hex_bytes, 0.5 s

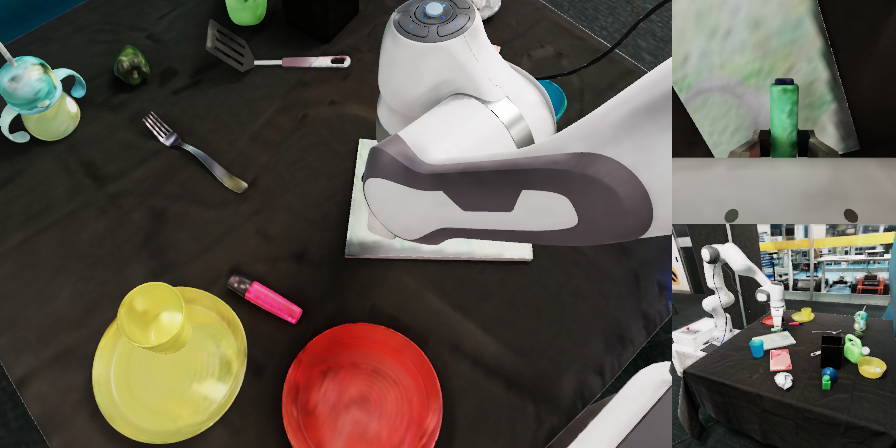R 89 624 370, 4 100 0, -42 2 -91, 22. Camera 696, -1 89 45, 100 1 0

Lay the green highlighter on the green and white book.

89972293880480A811FFF
